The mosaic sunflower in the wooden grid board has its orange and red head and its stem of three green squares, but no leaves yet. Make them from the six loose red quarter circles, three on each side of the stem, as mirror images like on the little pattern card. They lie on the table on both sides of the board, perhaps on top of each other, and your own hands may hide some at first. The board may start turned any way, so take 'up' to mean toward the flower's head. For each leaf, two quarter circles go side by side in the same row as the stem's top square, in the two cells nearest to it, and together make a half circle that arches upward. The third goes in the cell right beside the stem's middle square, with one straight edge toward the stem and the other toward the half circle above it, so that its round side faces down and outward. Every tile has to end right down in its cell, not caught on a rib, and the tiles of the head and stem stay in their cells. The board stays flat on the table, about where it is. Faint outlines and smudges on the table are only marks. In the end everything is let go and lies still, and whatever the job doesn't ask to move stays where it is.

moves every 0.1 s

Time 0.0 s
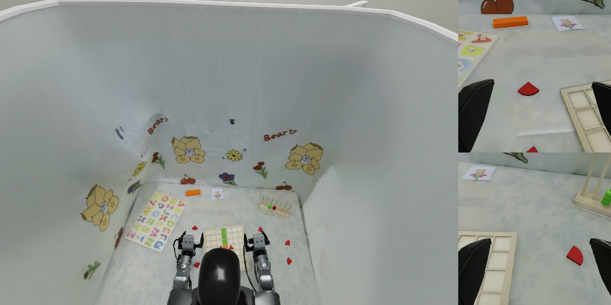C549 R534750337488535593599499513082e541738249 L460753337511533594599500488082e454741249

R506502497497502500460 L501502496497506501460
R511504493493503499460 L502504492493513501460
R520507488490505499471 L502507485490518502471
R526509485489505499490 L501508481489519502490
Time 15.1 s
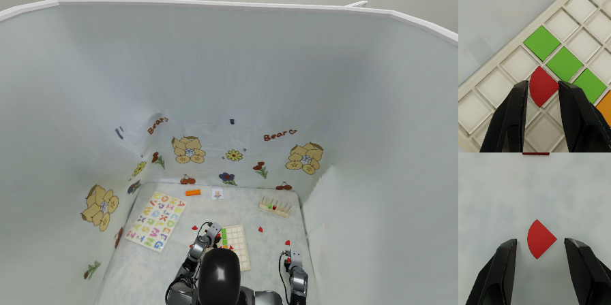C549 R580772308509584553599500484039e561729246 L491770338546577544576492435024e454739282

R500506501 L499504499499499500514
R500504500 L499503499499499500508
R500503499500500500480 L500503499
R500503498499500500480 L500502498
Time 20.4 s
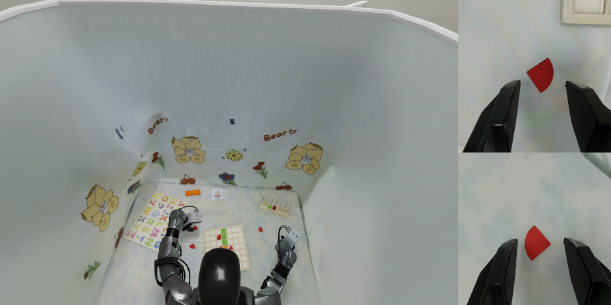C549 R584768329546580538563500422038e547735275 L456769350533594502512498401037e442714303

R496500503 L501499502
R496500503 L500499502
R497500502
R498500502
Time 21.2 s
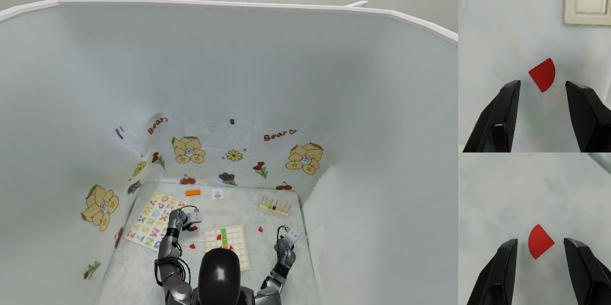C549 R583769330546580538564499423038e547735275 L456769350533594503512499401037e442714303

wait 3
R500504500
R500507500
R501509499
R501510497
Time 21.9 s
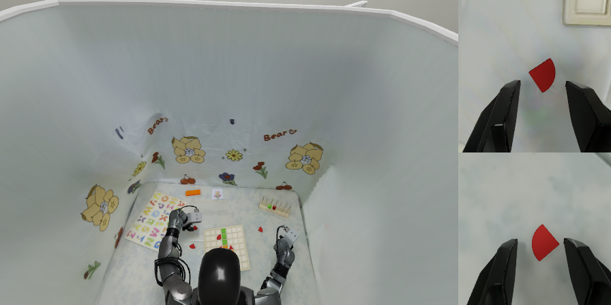C549 R583770331546580539564500424038e547736275 L456769350534594503512499401037e442714303

R501507498499499499500
R501507498
R501508498
R502507497
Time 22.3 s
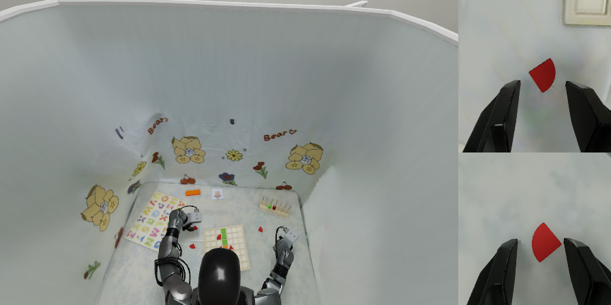C549 R582773331546580539565499424038e547736274 L456769350534594503512499401037e442714303

R502505497
R502502497
R501502497
R501502497
R501502497
R501502497
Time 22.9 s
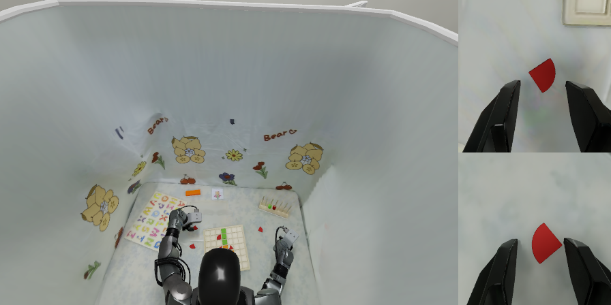C549 R583773331546580539565499424038e547736274 L456769350534594503512499401037e442714303

R501502497
R501502497
R500502498
R500502498
R500501498500500501481
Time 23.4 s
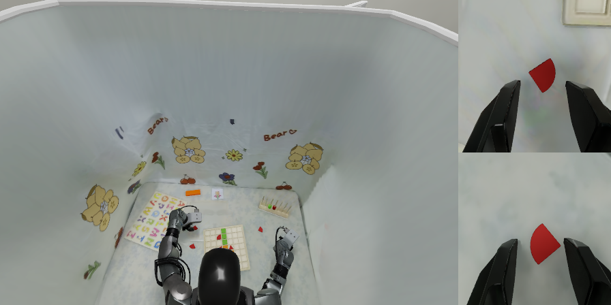C549 R583773330547579539565499424033e547736274 L456769350534594503512499401037e442714303

R500500497500500501481
R499501498500500501490
R498501499500500501495
R499497500500500501495
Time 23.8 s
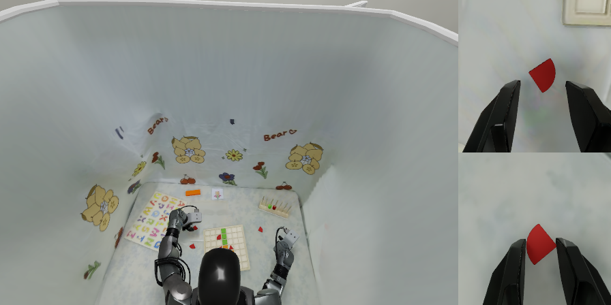C549 R583773330547579539565499424024e547736273 L456769350534594503512499401037e442714303

R499493500500500501495
R492485500500493501505
R485477503501486500500
R475476507502481500500
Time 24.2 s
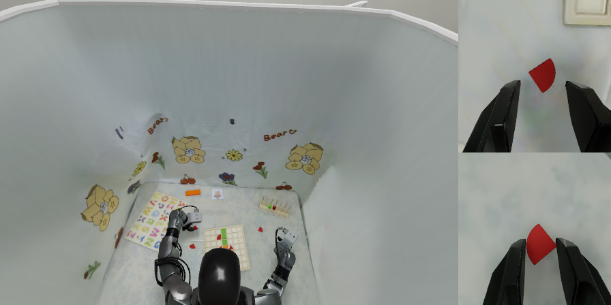C549 R580769329542581541572497431024e548736273 L456769350534594503512499401037e442714303

R469481506502479500500
R465488506502477500500
R462492506502476500500
R461494507503476500500
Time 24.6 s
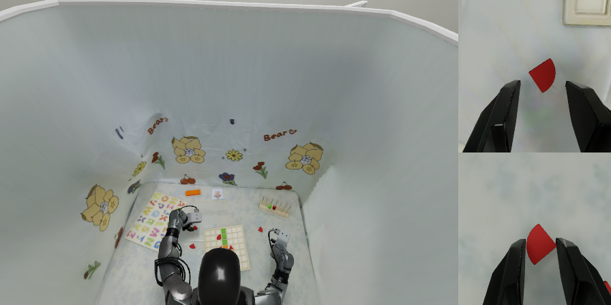C549 R570767329531581550588495452024e549736270 L456769350534594503512499401037e442714303

R461494507503477500500e514496490
R461495507503477501500e517494492
R459495508503477502500
R458495507502477502500
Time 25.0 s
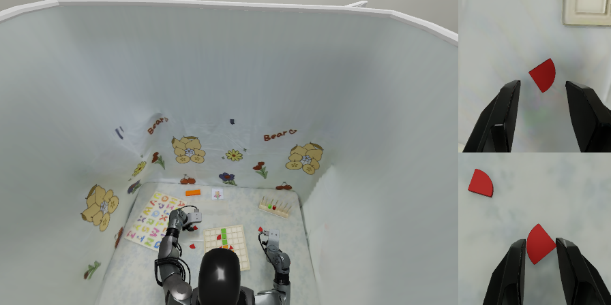C549 R558767330517581556597494478024e554735267 L456769350534594503512499401037e442714303

R460495506502477501500
R462496504502477501500e515491503
R462495504502477501500e516489505
R460495505502477502500
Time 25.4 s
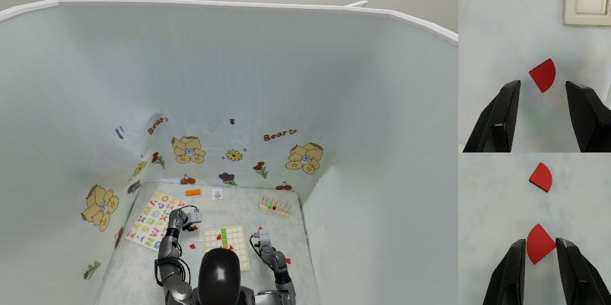C549 R548767330505581559600492502024e558732267 L456769350534594503512499401037e442714303

R458496504502477503500
R461495505503478502500
R464495505503479501500
R464494506503479500500
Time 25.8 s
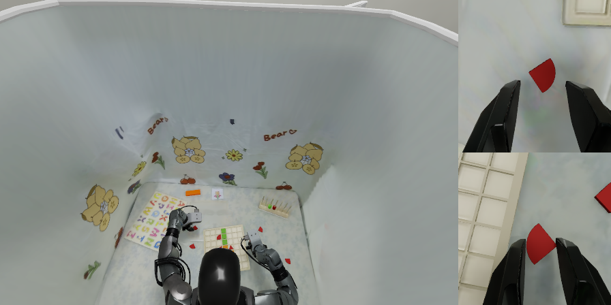C549 R534767330487581557595495530024e560730271 L456769350534594503512499401037e442714303

R465494506503478500500
R465495505503478500500e503488521
R466496505502479501500
R465497504502479501500 L504504501500498500500
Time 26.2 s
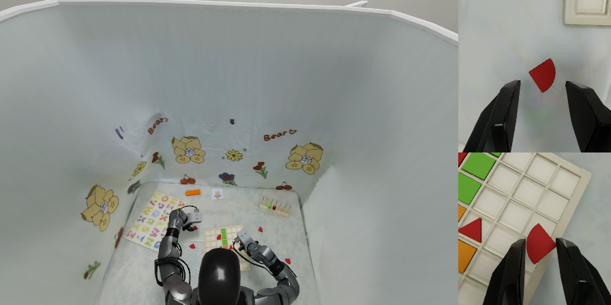C549 R520767331470581551581494558024e561726278 L456769350534594503512499401037e442714303

R468497505502481501500 L506506502500496500500
R479497505502487501500 L505506502500496501500
R483497506502489501500 L501506501
R483496507503488501500 L500507499
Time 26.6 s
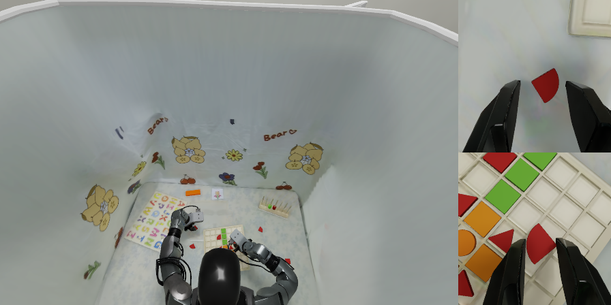C549 R512768330461581543569494572024e560724283 L458771351533594505516499401037e443715303

R483495509504488501500 L499508499
R487495508504492501500 L499506499
R489495508503493502500 L499506499
R490494508503492502500 L499505499
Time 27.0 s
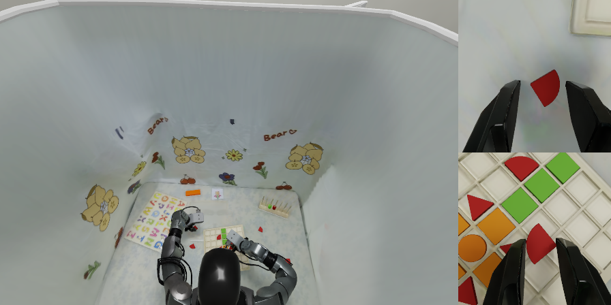C549 R508769330456581538559494580024e559722286 L458773351533594504516499401037e444716303

R489494509504491502500 L499505499
R493493509504494501500 L499503499
R495495510503498502500 L499503499
R497497510503500502500 L499503499
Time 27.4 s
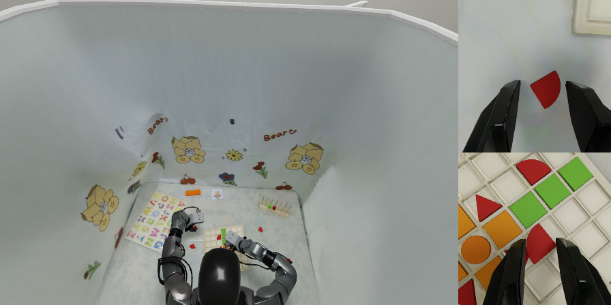C549 R506770330454582535554494584024e559721287 L458774351533594505516499401037e445716304

R498498511504501502500 L499503499
R497495509504500502500 L499502499
R497494508503501502500 L499502499
R497492508503501502500 L499502499
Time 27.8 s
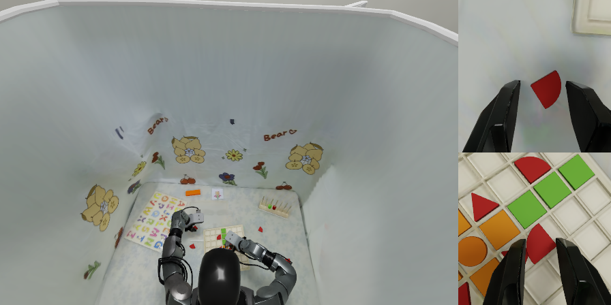C549 R506771330454581536553493584024e559722287 L458774351533594505516499401037e445716304

R497492509503501502500 L499502499
R498492509503501502500 L499502499
R498492509503501502500 L499502499
R498492508503501502500 L499502499
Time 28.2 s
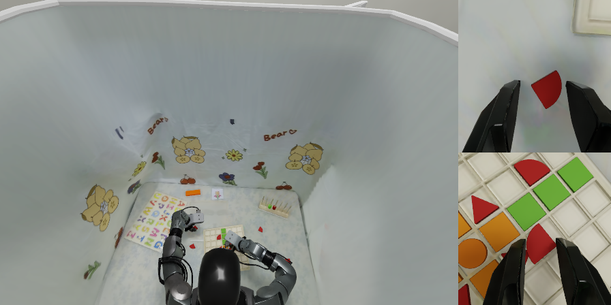C549 R506771330453581536554493584024e559722287 L458774351533594505515499401038e445716304

R498494507 L499502499
R499496504 L499502499
R499498503 L499502498
L499502498
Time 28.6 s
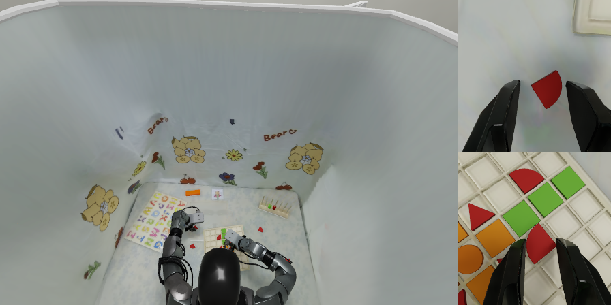C549 R505769332453580538554493584024e559722288 L458774351533594505515500401038e446716304

L499502499
L499502498
L498502498
L498502498
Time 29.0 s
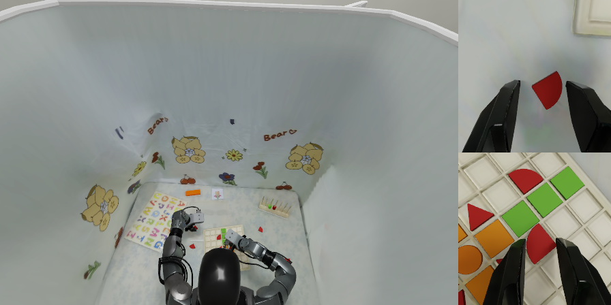C549 R505769332453580538554492584024e559722288 L458774351533594505515500401038e445716304

L499502498
R500503500 L497501497
R500506501500499500500 L496500495
R500506500 L497500496
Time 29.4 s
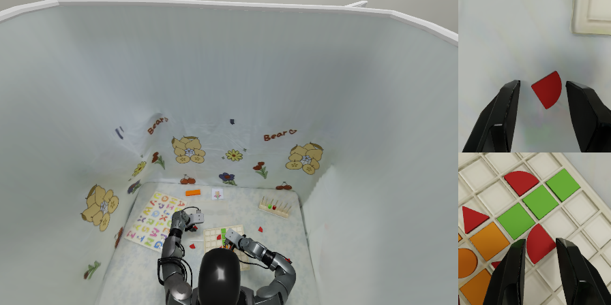C549 R505769333453579539555492583024e558722288 L458773351533594505514501401038e445716303

R500506498 L497501497
R499503497499499500514 L497502498
R500503497499499500508 L497502498
R500503498 L498501498499499499480
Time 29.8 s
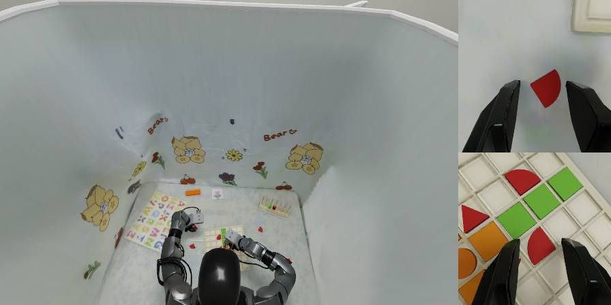C549 R505770333452579538554492584033e558722288 L458774351533594505514500401033e444716303

R501503499 L498501498499499499480
R504503502 L499501499500499500489
R505502505 L498501500500499500495
R505501507 L498498500500498500495
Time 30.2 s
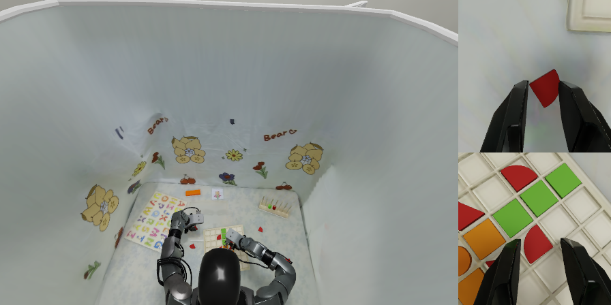C549 R506771334452579538554493584032e558721288 L458774350533594504514499401024e444716303

R505501507 L497494500500498500495
R503501504 L503487496500503500505
R503500503 L507480493501508500500
R503496502 L517480490502512499500
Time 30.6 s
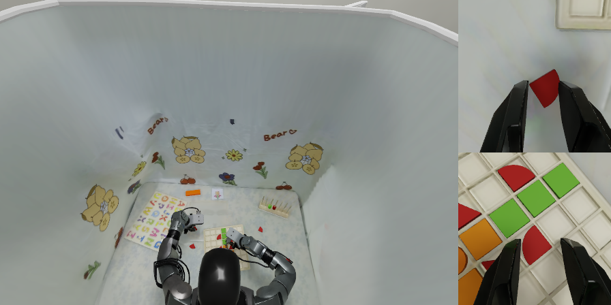C549 R507771334451579537553494585032e559721288 L458771348532595503510500400024e440716301

R502493501 L522484487502513499500
R510488504499507499507 L525489485502513499500
R518483508498514500507 L524492485503513499500
R528485510497518501500 L522494485503512499500
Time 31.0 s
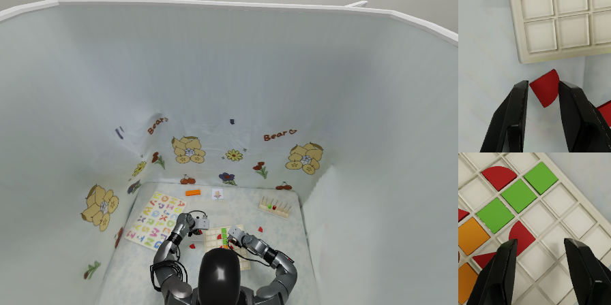C549 R511768337457580541561492579038e560720288 L467769342533594499494501400024e437717298

R535490510496519501500 L520494487503511499500
R529494509497515501500 L515494491502508499500
R529497510497515501500 L514495491502508499500e496495500
R535500511497517501500 L515495490502509499500e496495500
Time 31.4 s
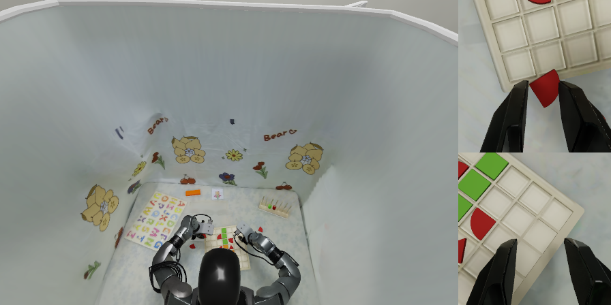C549 R522766340465581547575494566038e563719286 L472768338533594497482503402024e437717297

R531500509497514501500 L514495491502508499500
R532500510497515502500 L516496490502509499500
R535501511497516502500 L517496490502509499500
R531501509497514502500 L514496492502508499500
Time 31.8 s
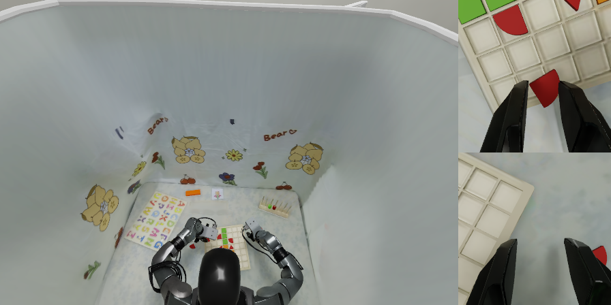C549 R534766344474583550586496552038e564718285 L477768333533594494472504404024e436717298

R527501508498514502500 L514496492502508499500
R524502508498513502500 L513497493502508499500
R523502507498513502500 L513497493502507498500
R518502505498510501500 L511497495502506498500
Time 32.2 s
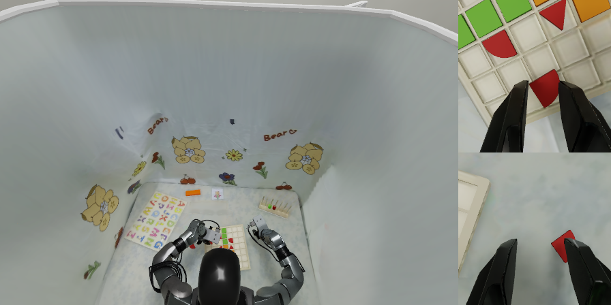C549 R542767346480583551592498539038e565718284 L481768330533594492464505407024e437718298

R514501505499509502500 L509496496502506498500
R512502504499509501500 L508496497501506499500
R510500504499508502500 L507496498501505499500
R509500503499508502500 L507496499501505499500
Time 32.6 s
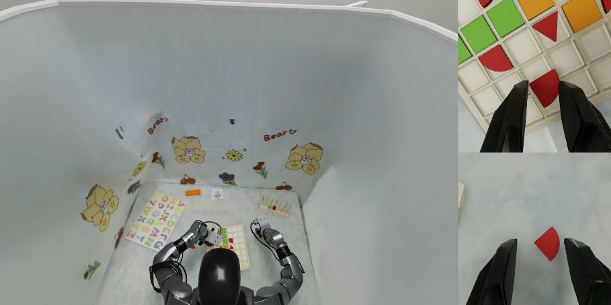C549 R546768348485584552595499530038e564718285 L483769329533594491459506409024e437718298

R506500502499505501500 L505495500502503499500
R502502501 L504498501
R501505500 L503501502
R500506500 L501503502
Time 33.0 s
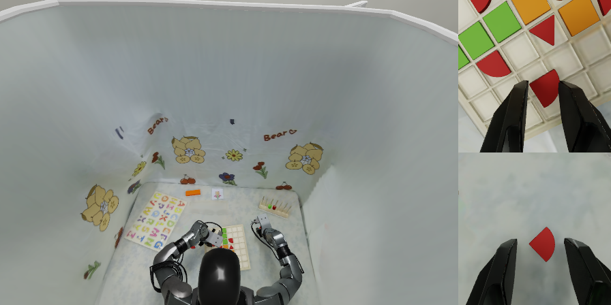C549 R547769348486584553596500526038e564719285 L483769328532594491457506410024e438718298

R501505499 L502501502
R501503499 L502498502
R501502499 L502497502
R501502498 L502497502
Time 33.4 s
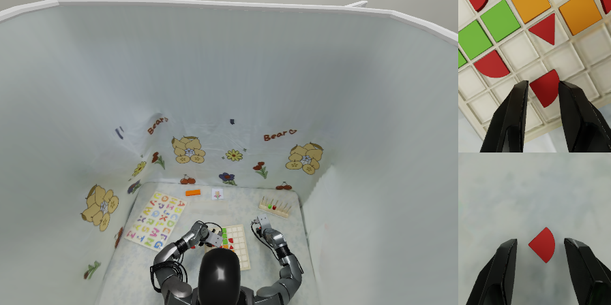C549 R547769348486584553597500526038e564719285 L483770328532594491456506410024e438719298

L502497502
L502497502
L501497502
L501498501
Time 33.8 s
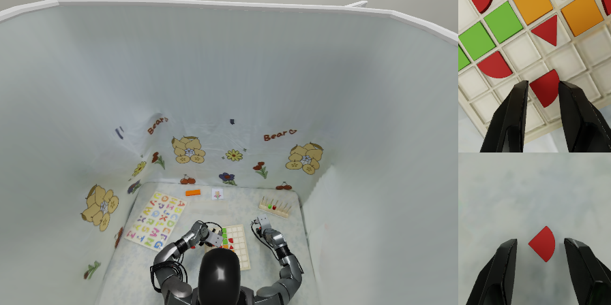C549 R547770348486584552597500526038e564719285 L484770329533594491457507410024e438719298

hold
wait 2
R501505499 L503503501500501500500
R501510498 L506506503
R502512499 L504506503
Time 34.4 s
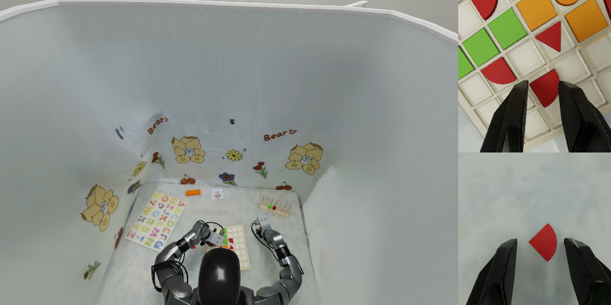C549 R547771348486584552596500526038e564719284 L486770329534594491456507411024e439719298

R501511500 L501505502
R501507500 L499503501500501500514
R501504500 L500502500500501500508
R501503500500501500480 L500501501
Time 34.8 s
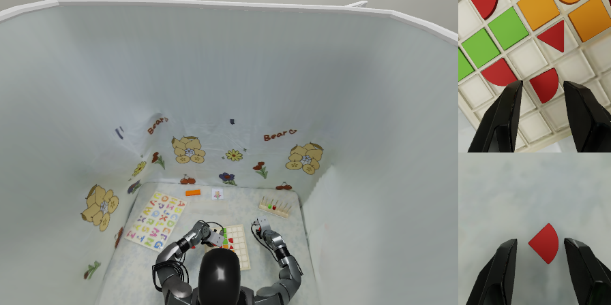C549 R547773348486584553596500526034e563720284 L486771329534594491455507411033e440719298

R501503499499501500480 L500501502
R501503499499501500490 L502501504
R501503498499500500495 L503501506
R501499498499500500495 L503502507
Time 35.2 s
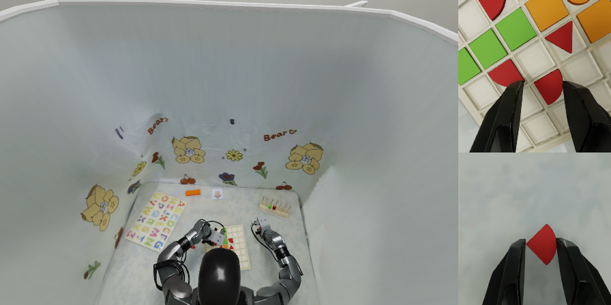C549 R548773348486583554597500526024e563720284 L487771331534594491455508411032e441719299

R500495498499500500495 L502502506
R490486496498494500505 L501502503
R480478496499489502500 L500501501
R467478496500485503500 L499498500
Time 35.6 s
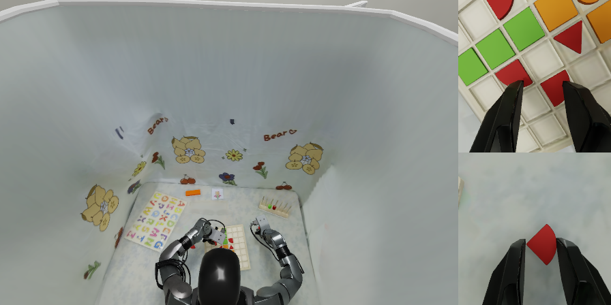C549 R544769347482584551594500533024e564719285 L487771332534594491455508411032e442719300

R459485493500484503500 L499495499
R464491494500487502500 L499494499
R463494494500487502500 L489492497498498498506
R461496494499486502500 L477490497496495496506
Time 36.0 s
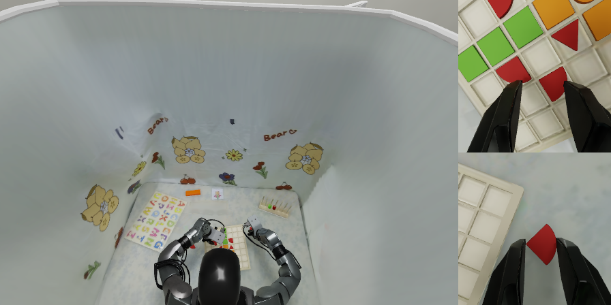C549 R532766345472584546587502548024e562718287 L485770332534594491457507410035e441719300

R466497495499487502500 L479491496495495494500
R469498495500488501500 L477493494495496493500
R469499495500488501500 L469495493495495493500
R466498495500487501500 L461495493495494493500
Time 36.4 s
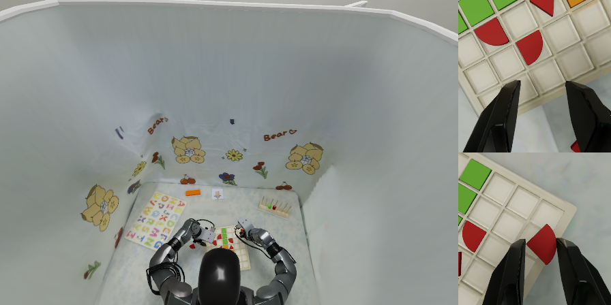C549 R521767343464584541580505559024e559719290 L476768330540591488462504408037e434717296

R468499496500487501500 L464495493495494492500
R473501496500489501500 L469496494496495492500
R478502498500490501500 L473497495497495493500
R481501499501492501500 L477497497498496494500
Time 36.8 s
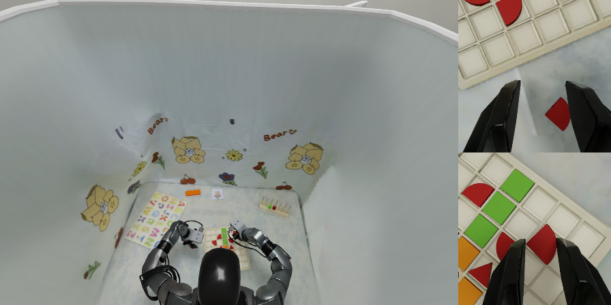C549 R511767341458584534571508570024e555719293 L465768328548587485468502405037e429716291

R488499501501495500500 L485498499498497497500e494492498
R490499501501495500500 L487498499498497497500e496492499
R490498501501494501500 L486500496497497497500
R489499501501494501500 L486501495497496497500
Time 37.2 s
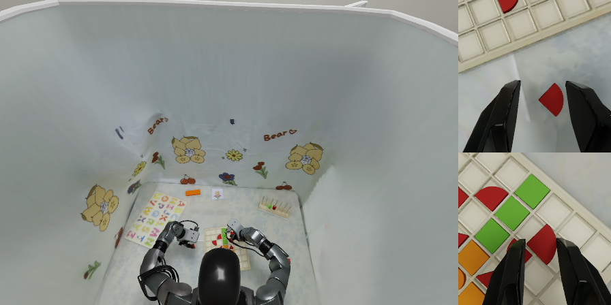C549 R508768340455584530566508575024e554718294 L461767327552584485470501404037e428714290

R490499502501495501500 L487500496498496497500
R491498502501495501500 L488499497498497498500
R495501502501497500500 L491501499499497498500
R496503503 L493504500
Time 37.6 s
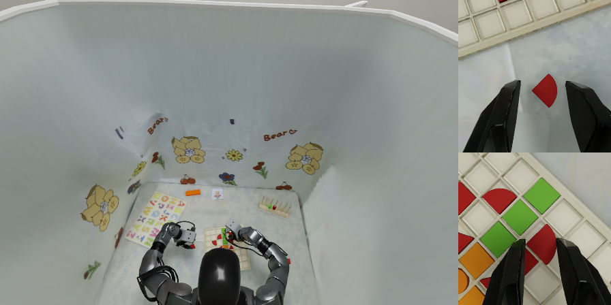C549 R506769340453584527562509578024e553718295 L458768327554583485473500404037e427714290

R497503503 L496506500
R498501503 L498504500
R498499503 L498503499
R498499502 L497502498
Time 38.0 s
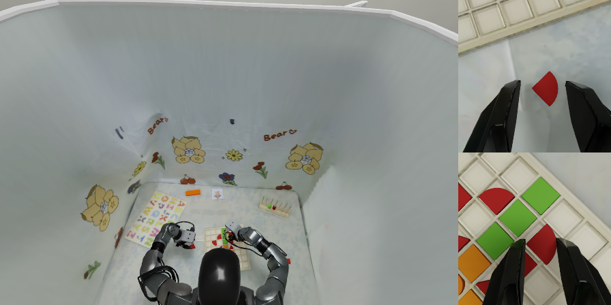C549 R505770340454584528562508578024e552718295 L458769327555582485474500403037e428715290

R498498502 L498501498
R498498502 L498501498
R498498501 L498501499
R498498502 L498500499
R498498501
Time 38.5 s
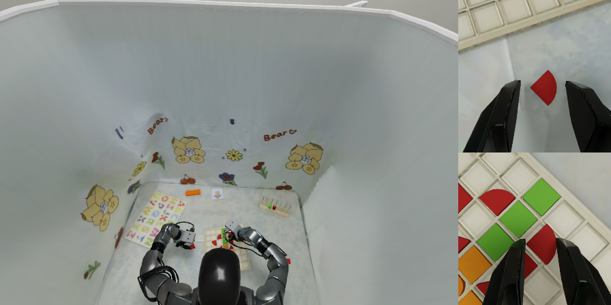C549 R505770340453584528562508578024e552718295 L457769326555582485474499403037e428715290

R499499501
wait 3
R499501500 L498507501500499501500
R499503500 L497513501500497501500
R500503500 L497515501
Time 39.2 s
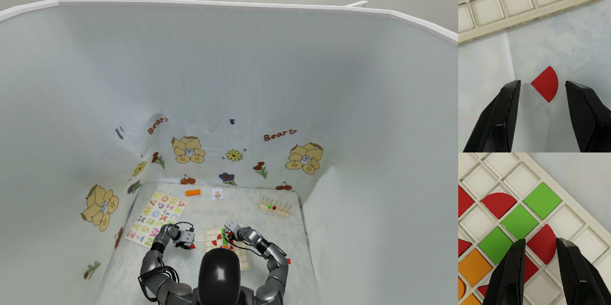C549 R504770340453583528561508579024e552719296 L456770327555582486476499403037e428716290

R501504499 L500513499
R501504499500500500514 L501509499
R502504498499500500508 L501506499
R501504497 L501504499499501500481
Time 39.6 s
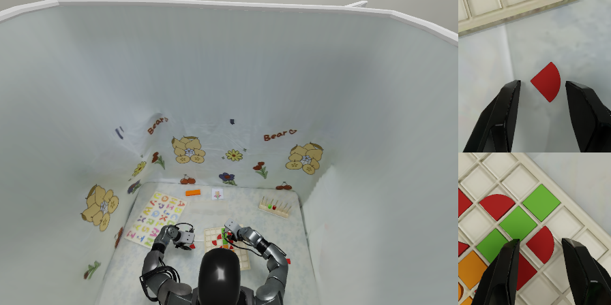C549 R504770341452583529561507579033e552719295 L456773327555582487478499403033e429717290

R501504496 L502503499499501500481
R499504494 L502503499500501500490
R497505491 L502503499500501500495
R496504490 L502498499500501500495
